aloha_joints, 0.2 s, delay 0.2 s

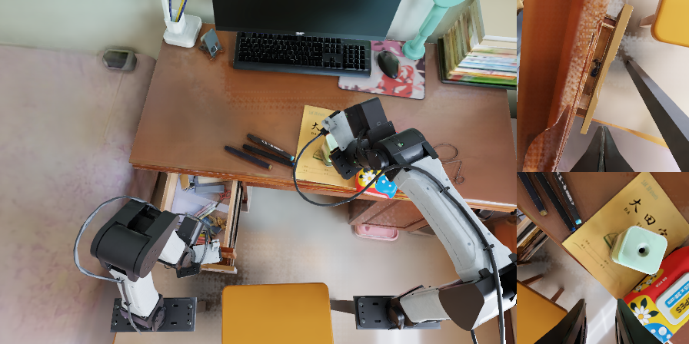R joints 24 95 90 -62 0 -14, 353 -154 196, 36 16 -92, 59 -80 10, 26. L joints -22 114 16 11 0 55, 150 247 -135, 4 -2 -100, -98 -21 -4, 0. Camera 42 46 921, 35 -1 -94, -1 -100 0
[-0.392, 1.982, 0.272, 0.187, 0.003, 0.964, 0.00, 0.419, 1.653, 1.566, -1.078, 0.005, -0.236, 0.26]

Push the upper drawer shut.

[-0.377, 2.086, 0.287, 0.361, -0.039, 0.973, 0.00, 0.299, 1.433, 1.466, -1.175, 0.009, -0.099, 0.25]
